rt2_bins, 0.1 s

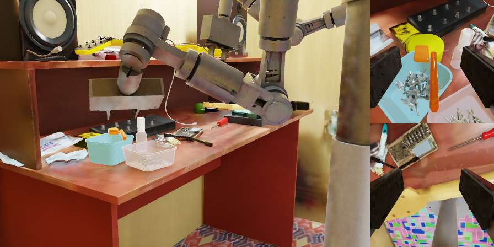R 521 -44 233, 5 20 -98, -12 -97 -20, 56. L 503 420 131, 71 -51 -48, -58 -81 0, 61. Camera -222 1051 285, 62 -77 -19, -78 -63 0

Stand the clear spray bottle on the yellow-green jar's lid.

0 128 128 128 128 128 128 103 130 125 130 126 131 127 94
